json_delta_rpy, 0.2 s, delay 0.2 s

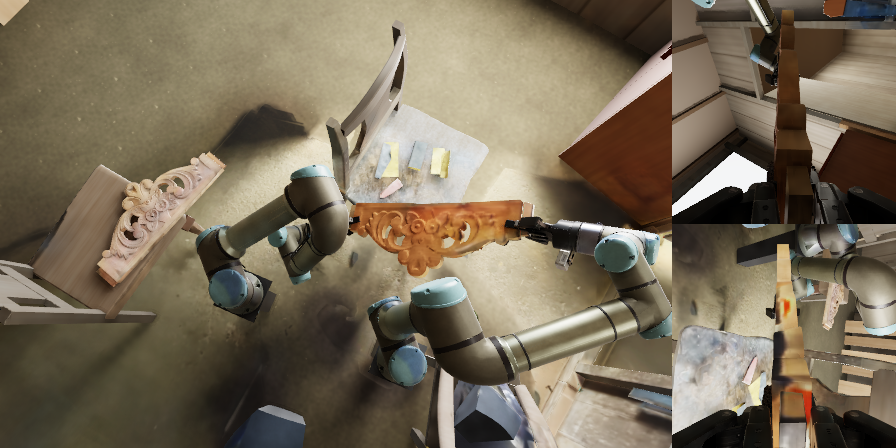R 460 -399 413, 1 79 -61, -1 61 79, 23. L 386 6 98, 36 -74 57, 1 -61 -79, 24. Camera 43 -49 1529, 21 9 -97, 38 -92 0

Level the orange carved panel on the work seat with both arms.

{"right": {"position": {"x": 3.4, "y": -3.0, "z": -9.8}, "rotation": {"roll": 1.2, "pitch": 0.4, "yaw": 0.4}, "grip": 0.00}, "left": {"position": {"x": -0.6, "y": 1.8, "z": -2.0}, "rotation": {"roll": 0.8, "pitch": 0.2, "yaw": 0.4}, "grip": 0.00}}
